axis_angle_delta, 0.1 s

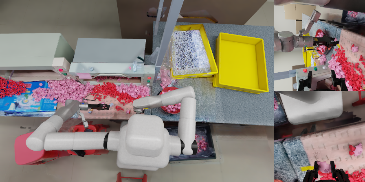R 239 31 63, 1 0 -100, 16 99 0, 29. L 227 268 234, 9 -95 -31, -13 30 -94, 45. Camera 21 40 1277, 32 2 -95, 6 -100 1

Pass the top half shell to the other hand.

right position: -0.1 0.0 -1.4; rotation: -0.10 0.88 -0.46 0.3; gripper: 2.2
left position: 0.0 0.0 0.0; rotation: 0.87 -0.04 0.49 0.1; gripper: 4.6
